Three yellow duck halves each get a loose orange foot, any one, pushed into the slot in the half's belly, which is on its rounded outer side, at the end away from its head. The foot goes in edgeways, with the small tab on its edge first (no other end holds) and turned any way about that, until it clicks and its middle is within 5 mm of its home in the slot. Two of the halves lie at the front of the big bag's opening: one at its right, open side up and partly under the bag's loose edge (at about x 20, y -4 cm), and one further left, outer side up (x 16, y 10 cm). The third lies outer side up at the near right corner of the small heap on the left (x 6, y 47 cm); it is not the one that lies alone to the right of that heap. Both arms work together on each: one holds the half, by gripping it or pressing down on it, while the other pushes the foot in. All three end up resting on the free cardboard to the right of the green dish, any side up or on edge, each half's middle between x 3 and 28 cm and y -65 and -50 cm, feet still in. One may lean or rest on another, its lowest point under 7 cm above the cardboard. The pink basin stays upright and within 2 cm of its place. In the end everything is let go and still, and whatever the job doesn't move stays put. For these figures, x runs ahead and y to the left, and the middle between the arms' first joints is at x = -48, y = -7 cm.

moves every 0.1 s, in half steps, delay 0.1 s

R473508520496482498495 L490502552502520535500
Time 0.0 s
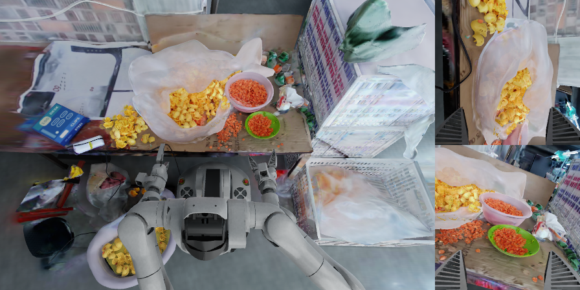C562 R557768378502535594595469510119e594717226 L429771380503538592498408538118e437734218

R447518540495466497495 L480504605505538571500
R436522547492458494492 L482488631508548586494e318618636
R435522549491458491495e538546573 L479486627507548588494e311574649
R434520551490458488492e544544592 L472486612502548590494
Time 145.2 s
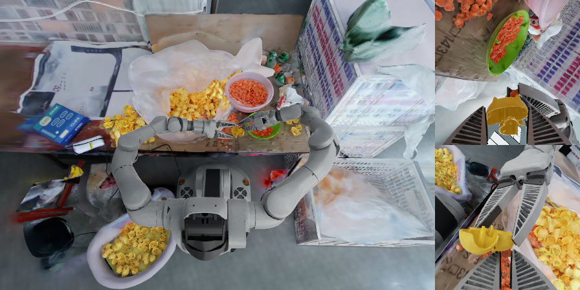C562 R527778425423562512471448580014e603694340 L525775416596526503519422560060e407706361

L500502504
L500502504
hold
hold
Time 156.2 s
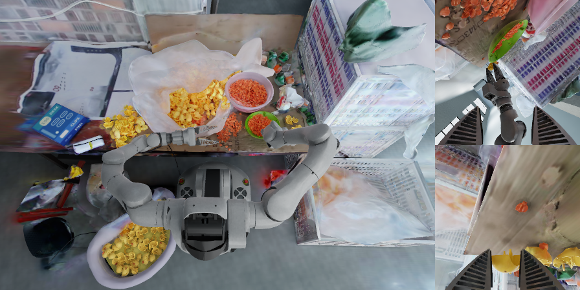C562 R614803418558577527457500591041e600684343 L499772409599506513494435576075e390716349

R499522502
R497516501
R497512501
R499506502
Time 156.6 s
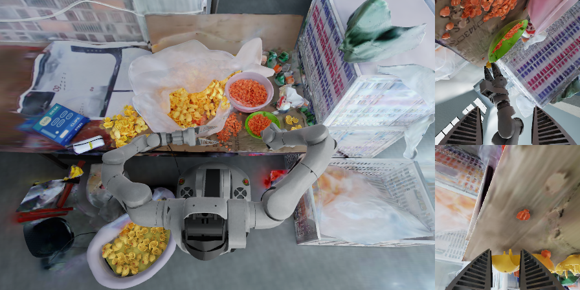C562 R614807418558577527457500590041e600687344 L499772409599506513494435576075e390716349

hold
R497502501502500501518
R497502501502500501518
R497502501499500502513
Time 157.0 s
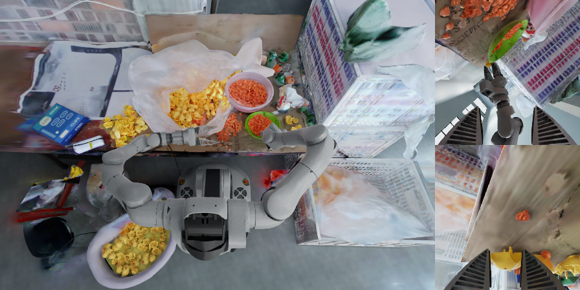C562 R614807418558576528457500590050e600688344 L499772409599506513494435576075e390716349

hold
hold
hold
hold
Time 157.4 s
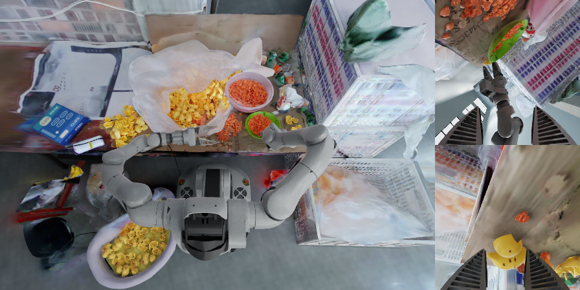C562 R614808418558577527457500590057e600687344 L499772409599506513494435576075e390716349

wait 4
R493488496
R484474491
R478452486
R475436482
R475418484501500498520
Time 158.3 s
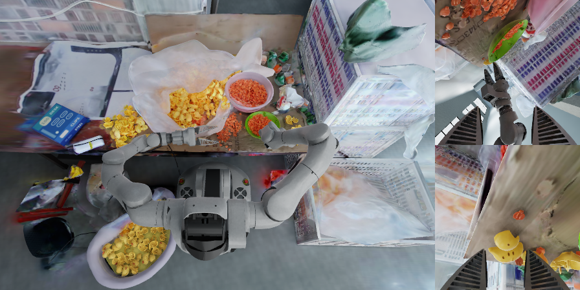C562 R610801416557577527457500590057e600683343 L499772409599506513494435576075e390716349

R475408484501500498520
R467406480501500498529
R461410475501500498521
R478448481501500498511e485448499
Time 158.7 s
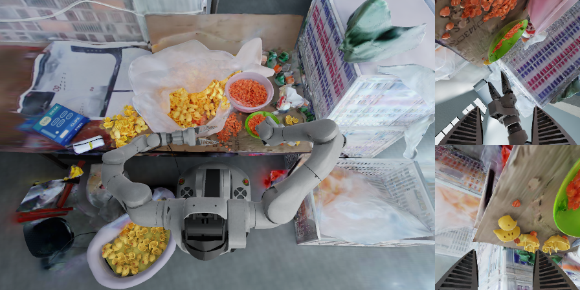C562 R603784412557577528457500590089e600672341 L499772409599506513494435576075e390716349

R497480494e486470504
R504492502
hold
R504502497
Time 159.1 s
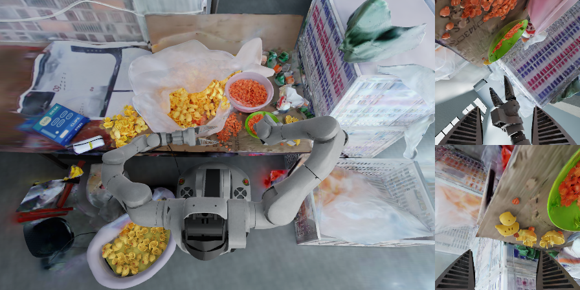C562 R601780411557577528457499590094e598666340 L499772409599506513494435576076e390716349

R504502497
hold
R502502496
hold
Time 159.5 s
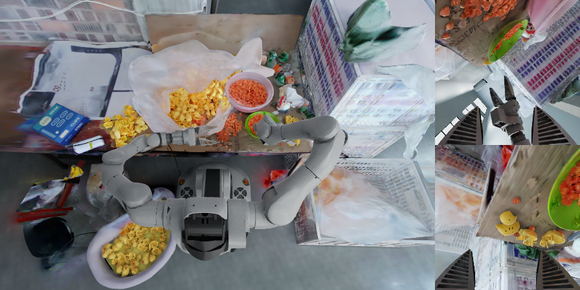C562 R601779411558577528457500590094e598666341 L499772409599506513494435576076e390716349

hold
hold
hold
hold
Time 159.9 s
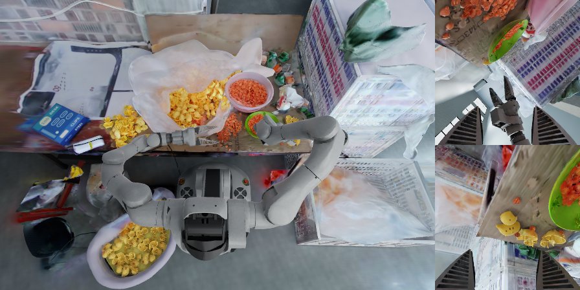C562 R601780411558577528457500590094e598666341 L499772409599506513494435576076e390716349

hold
hold
hold
hold
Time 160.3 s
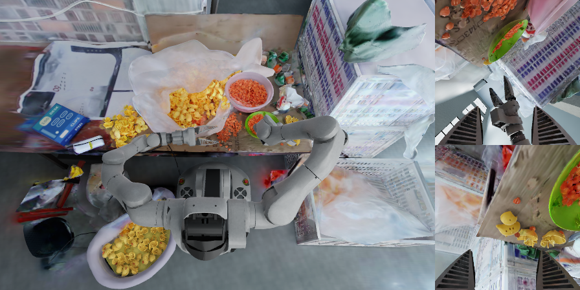C562 R601780411558577528457500590094e598666341 L499772409599506513494435576076e390716349

hold
hold
hold
hold
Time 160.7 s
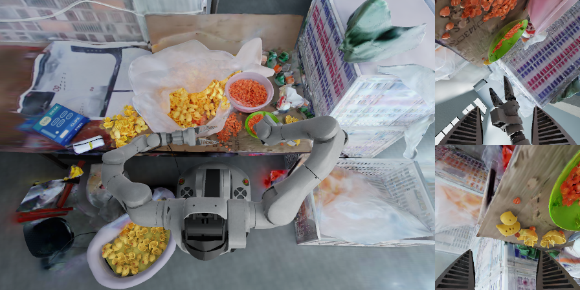C562 R601780411558577528457500590094e598666341 L499772409599506513494435576076e390716349

done
